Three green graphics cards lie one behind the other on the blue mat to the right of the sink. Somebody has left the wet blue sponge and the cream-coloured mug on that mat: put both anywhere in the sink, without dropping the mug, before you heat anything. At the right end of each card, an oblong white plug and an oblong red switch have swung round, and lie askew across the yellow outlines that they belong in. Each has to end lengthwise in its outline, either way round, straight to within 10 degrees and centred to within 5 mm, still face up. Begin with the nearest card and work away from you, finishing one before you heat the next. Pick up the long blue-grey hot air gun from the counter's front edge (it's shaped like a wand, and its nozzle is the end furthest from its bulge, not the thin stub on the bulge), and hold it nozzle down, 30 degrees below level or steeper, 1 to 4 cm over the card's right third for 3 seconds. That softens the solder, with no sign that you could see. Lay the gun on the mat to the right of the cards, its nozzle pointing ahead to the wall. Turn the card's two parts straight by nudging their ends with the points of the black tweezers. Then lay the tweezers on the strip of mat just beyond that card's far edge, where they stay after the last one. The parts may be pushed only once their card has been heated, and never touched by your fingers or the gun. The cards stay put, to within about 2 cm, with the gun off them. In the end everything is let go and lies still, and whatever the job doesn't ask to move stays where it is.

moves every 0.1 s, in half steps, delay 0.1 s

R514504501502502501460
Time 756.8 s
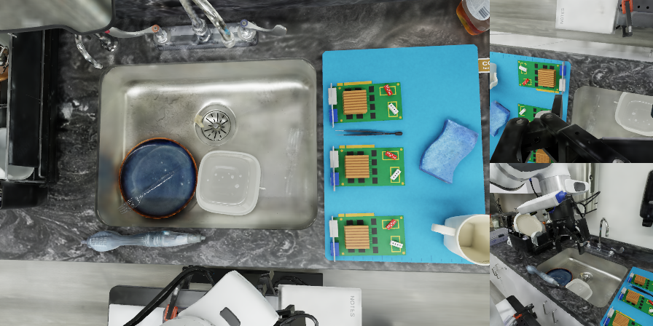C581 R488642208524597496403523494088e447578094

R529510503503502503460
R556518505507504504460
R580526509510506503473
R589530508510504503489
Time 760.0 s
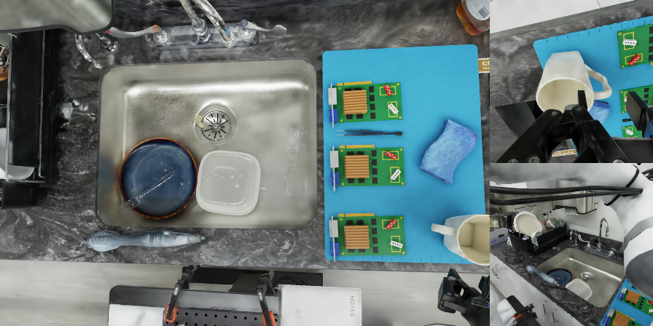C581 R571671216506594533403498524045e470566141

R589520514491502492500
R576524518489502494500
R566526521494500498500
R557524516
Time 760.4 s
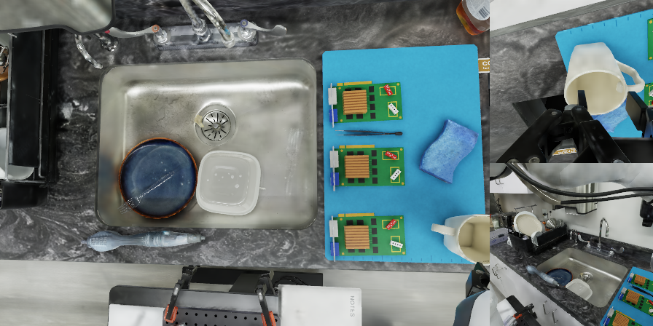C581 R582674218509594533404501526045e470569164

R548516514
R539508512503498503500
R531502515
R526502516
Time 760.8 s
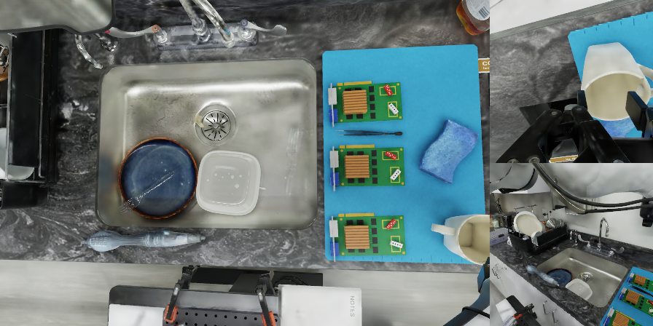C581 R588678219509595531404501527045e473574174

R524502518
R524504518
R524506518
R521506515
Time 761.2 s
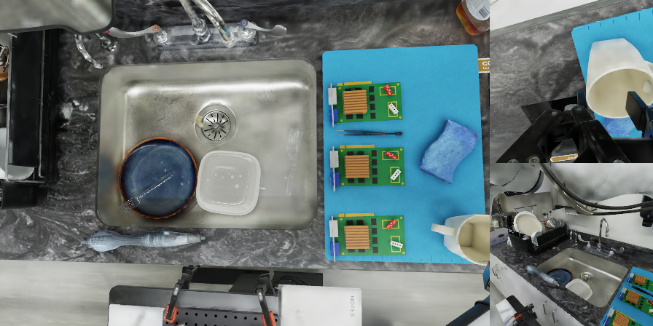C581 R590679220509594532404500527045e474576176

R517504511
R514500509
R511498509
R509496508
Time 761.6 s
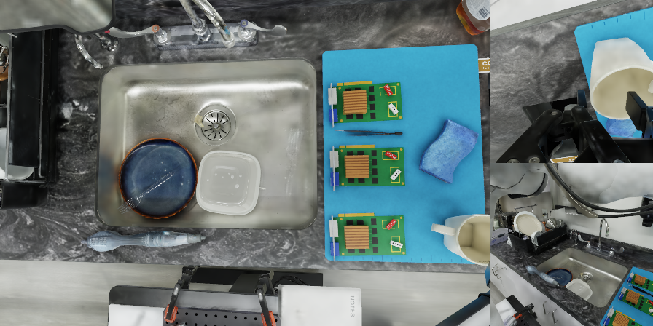C581 R591680221509595531404500527045e475577178

R509496508
R509496505
R507498504
R503500503
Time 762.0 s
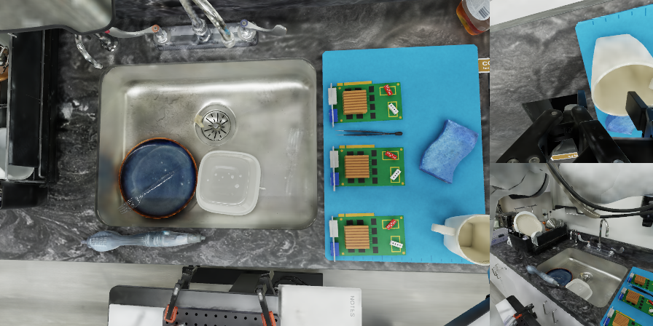C581 R592679222508594533403499526045e476577178

hold
hold
hold
hold
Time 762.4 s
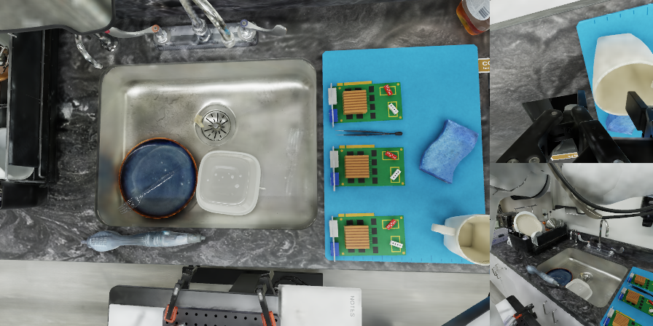C581 R592679222508594533403499526045e477578179

hold
R503508503
R505518507
R510534510
R514546511
R518548510
R518538507
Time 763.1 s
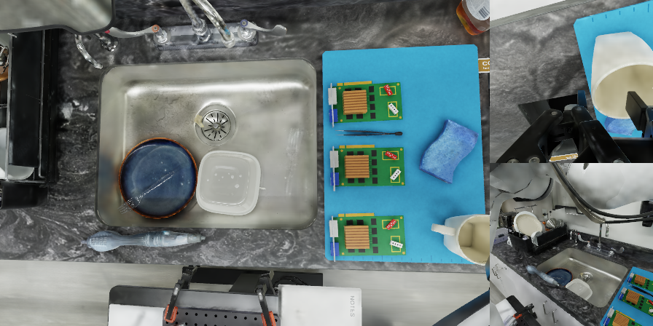C581 R592683224507594534403498525045e478579181

R516530506
R516522506
R513518506
R513518506
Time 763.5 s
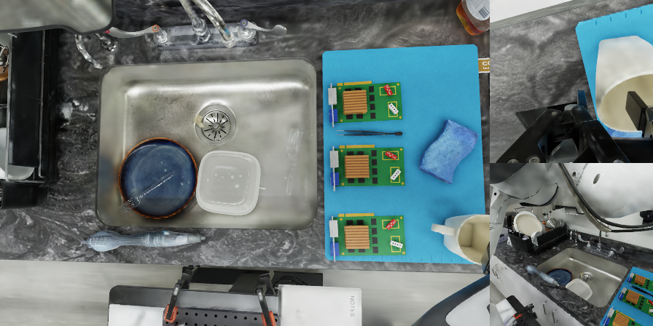C581 R593688225506594533403498525045e480582184

R513518506
R513512503
R513512503
R513512503
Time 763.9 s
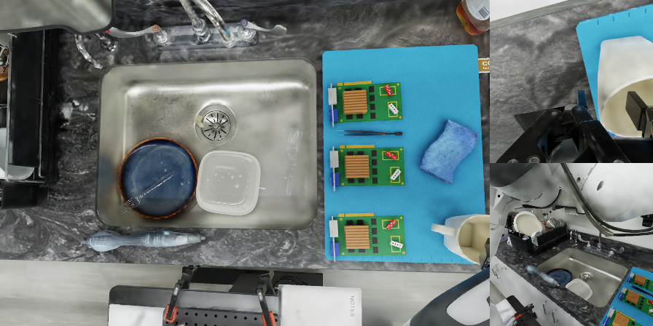C581 R593691226506594533403498525045e481584185

R512508502
R510506500
R510502500
R508500499
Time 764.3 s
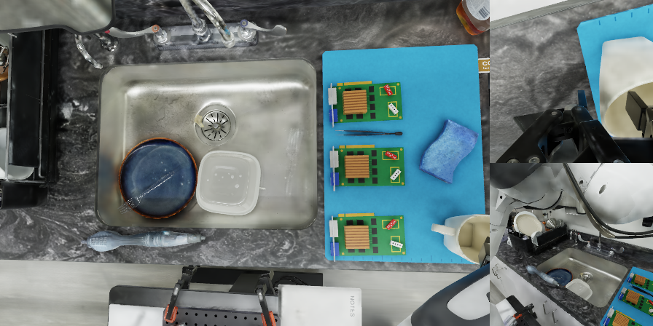C581 R594692226506594533403498525045e482584186

R508498499
R508498499
R506500499
hold
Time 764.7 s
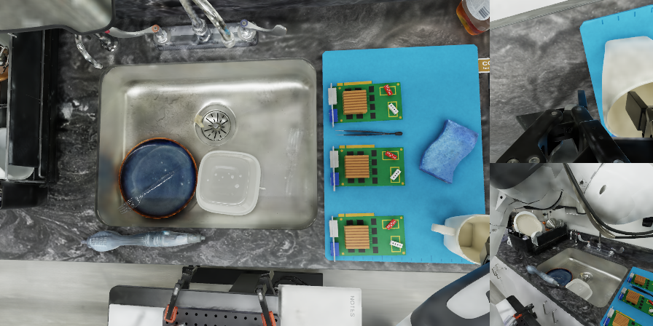C581 R595692226508594533403499526045e482584186

hold
hold
hold
hold
R498500499500500500460
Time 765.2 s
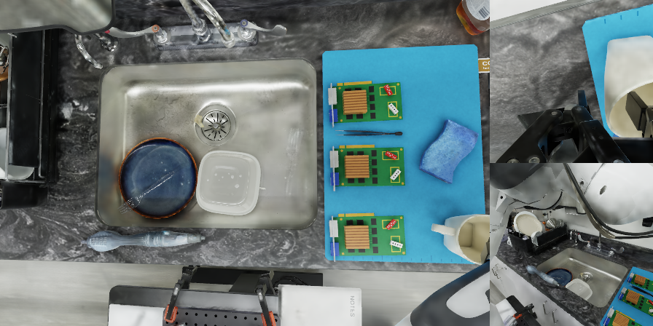C581 R595692226508594533403500526045e482584186

R498500499500500500460
R498500499500500500460
R498500499500500500471
R498500499500500500486
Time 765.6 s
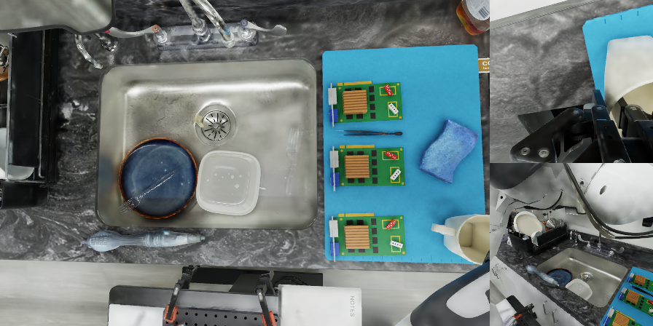C581 R595692226509594533403500526011e482584186

R498500499500500500493
R498500499500500500493
R498500499500500500493
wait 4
R498488496
R497478495
R489452494
R479426493
R457414508
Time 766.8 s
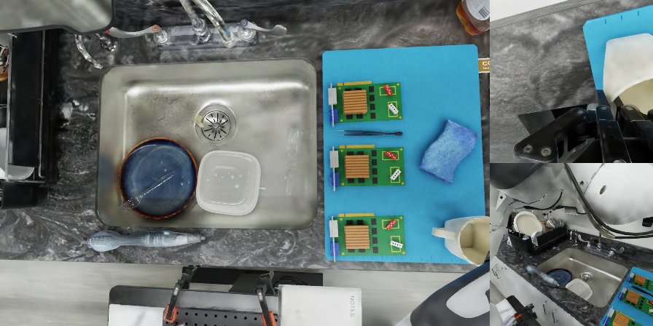C581 R595692226509594532403500525007e481584185

R429410527
R425426531505504504493
R413448540505504504493
R408466543505504504493
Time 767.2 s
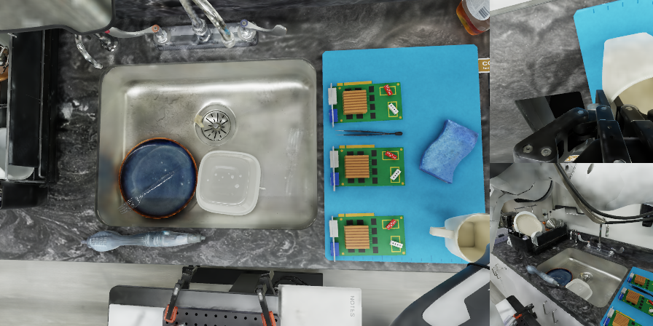C581 R590683229510594532403502524007e476579182

R403476545503506505493
R421476536503506505493
R420474538505504504493
R419472539505504504493
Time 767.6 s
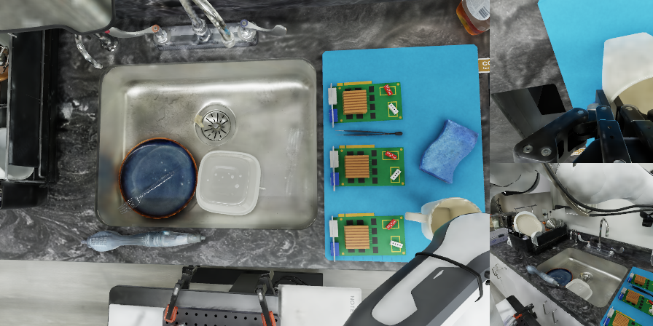C581 R579683236510594531403502524007e470575178

R412472544505504504493
R424472539505504504493
R422472542505504504493
R419472542505504504493
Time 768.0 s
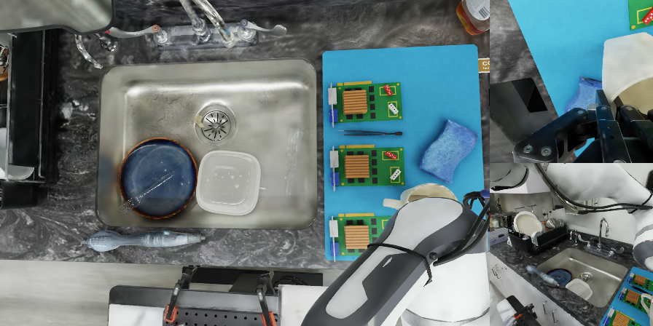C581 R569683242510595531403502524007e466573175

R413472545505504504493
R427472538507504504493
R424472541509504505493
R423474543507504504493
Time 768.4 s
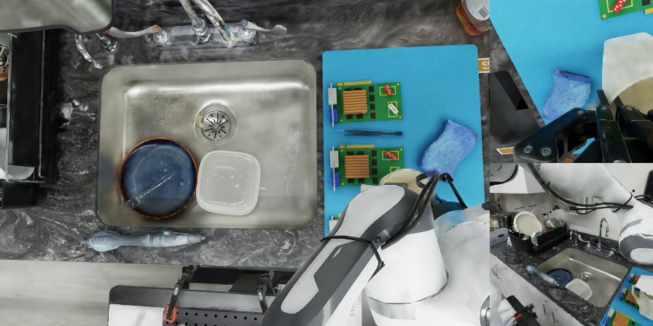C581 R559683249510595530403503524007e464571171

R415474547506504505493
R427474541506504505493
R423474546506504505493
R422474547507504504493
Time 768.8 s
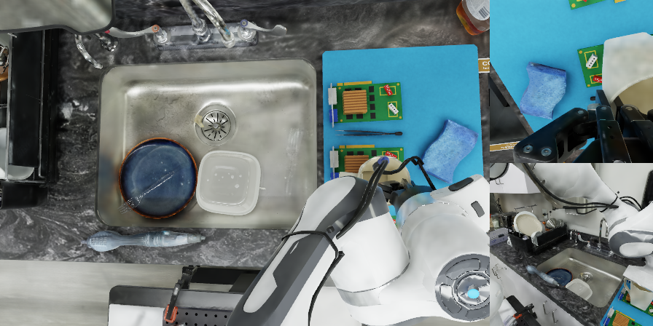C581 R549683255510595530403503525007e462569168

R416474552507504504493
R428474544507504504493
R425474547508504506493
R424472549506504505493
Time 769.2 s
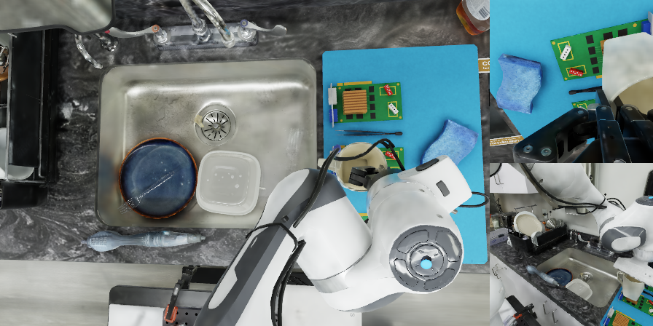C581 R539683261511595530403503525007e460568167

R416472555506504505493
R429472545507504504493
R425474547507502504493
R425476547507502504493
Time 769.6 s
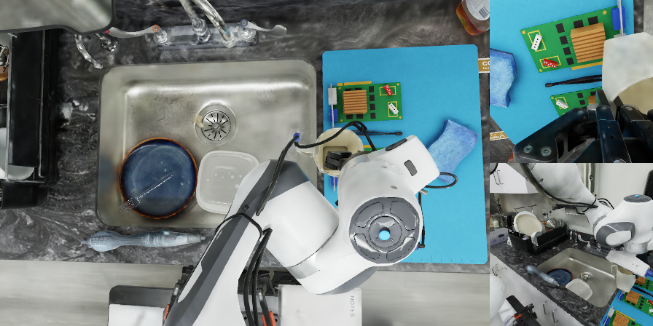C581 R530683268510595530403503525007e459568167

R417474551506504505493
R430474544506504505493
R429474545505504504493
R428474547506504502493
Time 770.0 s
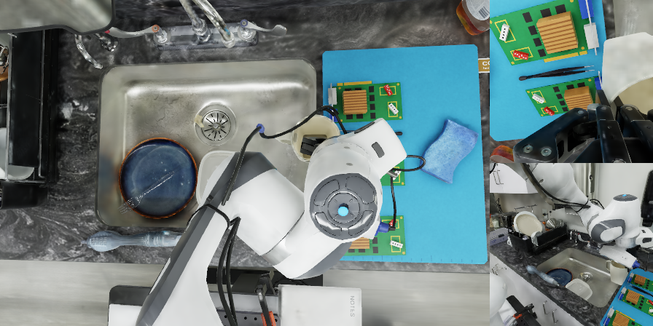C581 R519684275510595531403502525007e457568168

R421474554506504502493
R435474547506504502493
R435486547504504501493
R438498550
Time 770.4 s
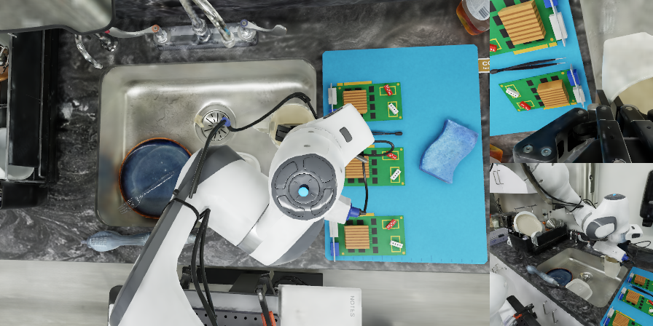C581 R508683281508594532403500524007e455569168

R444504549501506498493
R450530545501506498493
R460554539501508498493
R469564534501508498493
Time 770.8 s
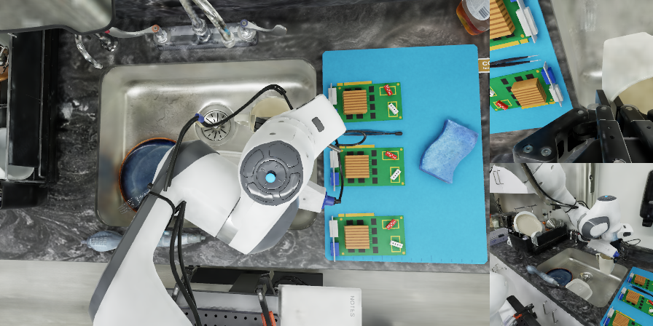C581 R499686285507594533403499523007e452570171

R481578526500506497493
R489586520
R494588516
R499564517
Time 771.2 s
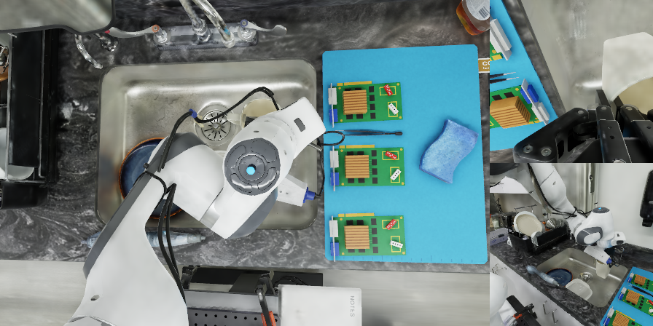C581 R494699286508594532403500526007e448574180

R499564517
R499564520
R497568523
R500554526
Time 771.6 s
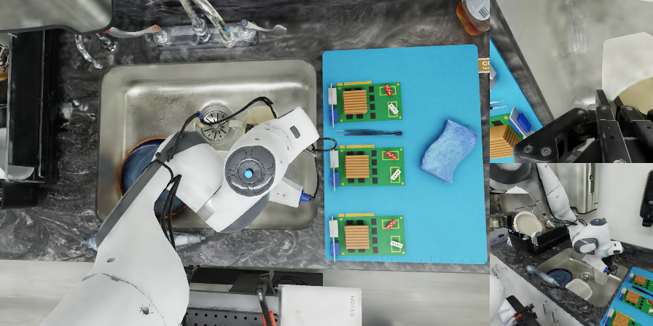C581 R492711285509595531403500526007e447578187

R503550528
R504542529
R504536529
R503530528
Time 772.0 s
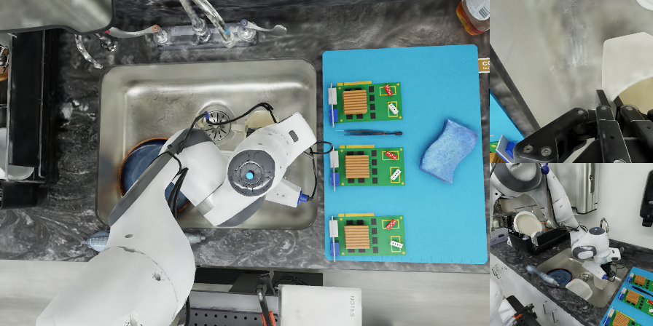C581 R492720285509595531403501526007e448583193

R503524528
R503512528
R501508527
R501506527
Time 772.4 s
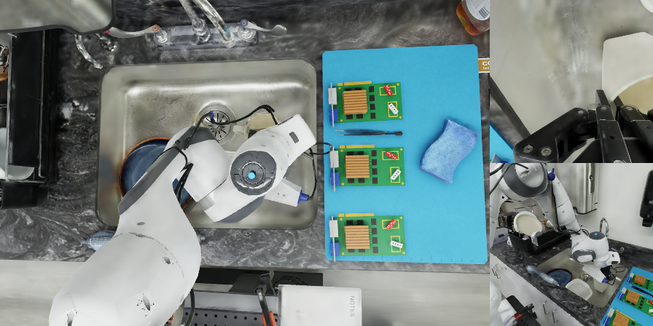C581 R492725285509595531403501526007e449586196

R500508526
R501510524
R502508525
R502506525
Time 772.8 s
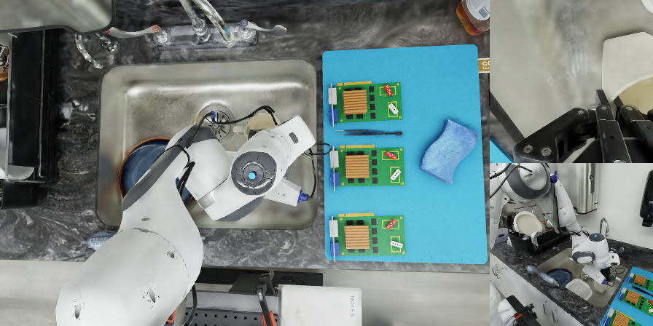C581 R492728285509595531403501526007e450587198

R502500525
R501500524
R501500521
R501500521
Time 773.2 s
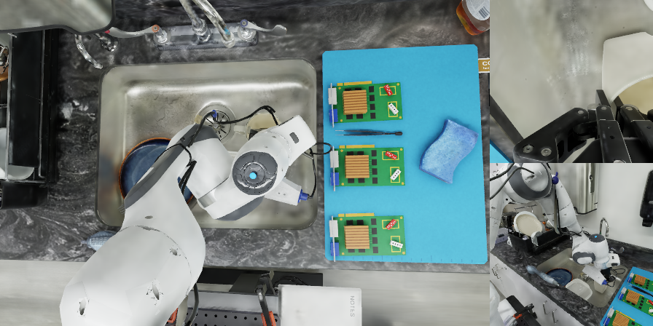C581 R492728286509594531403501526007e450587198

R500500518
R501500514
R501500508
hold
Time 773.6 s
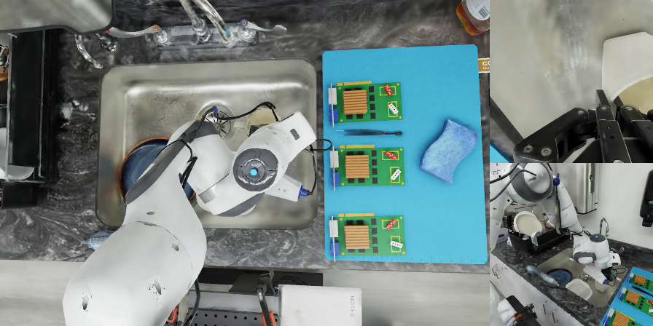C581 R493728288509594533404500527007e451588199

hold
R498500496
R498500496
R498500496
R498500496
R498500496
R498500496
R498500496
R498500496
R498500496500500500538
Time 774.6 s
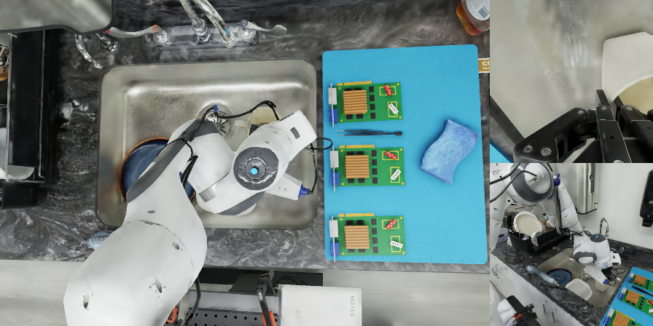C581 R493728289509594533404500527007e451589199

R498500496500500500538
R498500496500500500538
R498500496500500500526
R498500496500500500514
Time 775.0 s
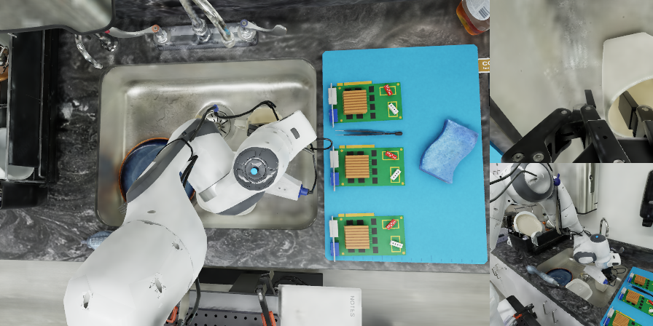C581 R493728289509594533404500527037e451589199

hold
hold
hold
hold
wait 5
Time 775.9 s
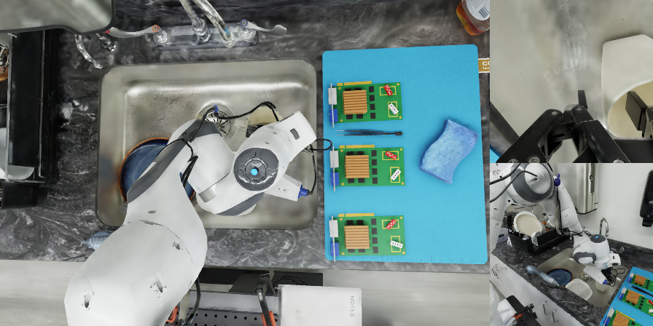C581 R492729288509594533404500527045e451589199

hold
hold
hold
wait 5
R498482496500500500540
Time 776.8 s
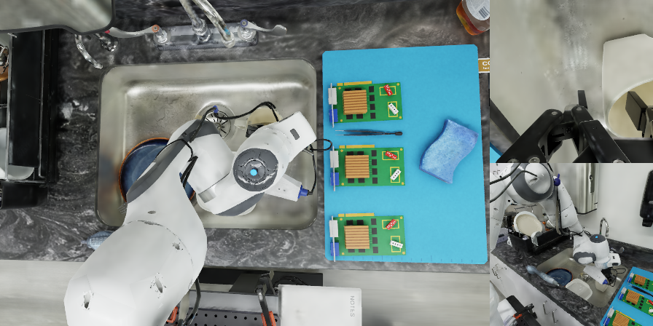C581 R492728288509594533404500527045e451588199

R496470492500500500540
R497432479500500500540
R498400465498500499530
R505372450497500500518
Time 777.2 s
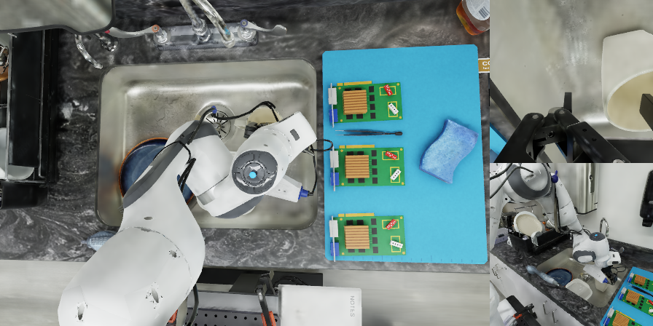C581 R493724288510593534403501526076e450585196

R508358437496502505506
R533372431495506506500
R558392433494510508500
R577430447492512509500
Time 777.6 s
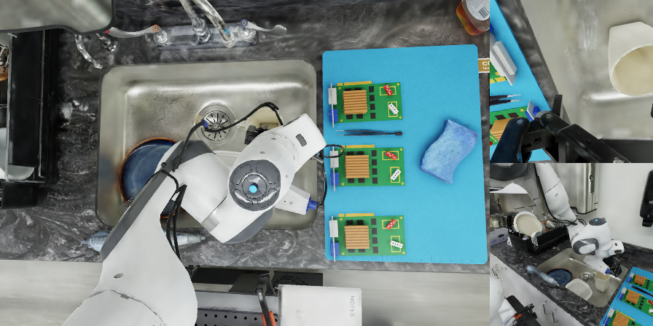C581 R497705282511593534403502526088e450575182

R589460464492514506500
R595482480492516504500
R575494494492510501500
R583494503491510498500
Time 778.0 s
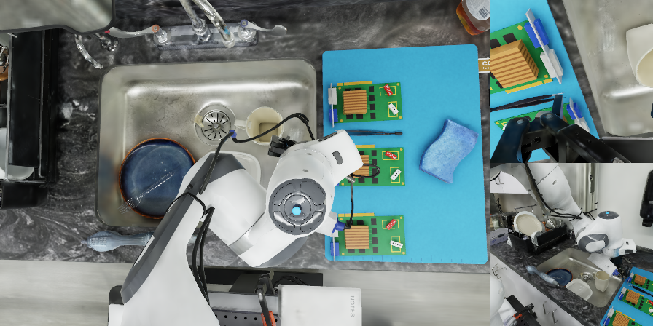C581 R509698274508594532405497532088e455571174

R593494509490510497500
R610494511490510497500
R602500511488508495500
R608502511488508495500
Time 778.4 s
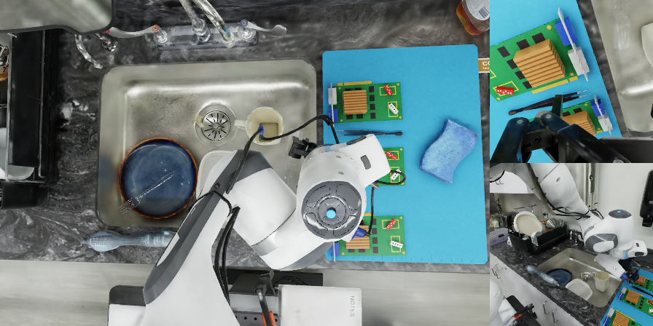C581 R518696272507595530407495537088e457571174

R609506512488510495500
R616506513487512497500
R602508514488510495500
R605508517488510495500
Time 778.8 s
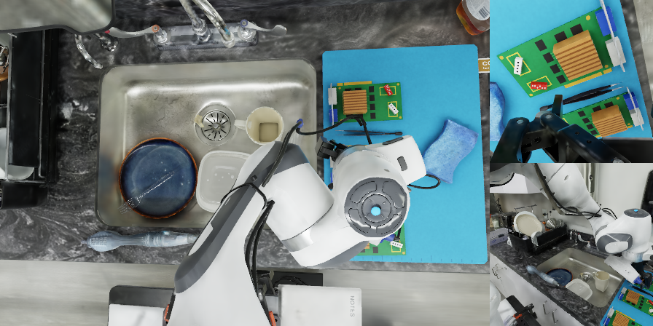C581 R531695270508596527409496542088e460573177

R608508517490510497500
R615508514488512498500
R601508516488510498500
R604508516488510498500
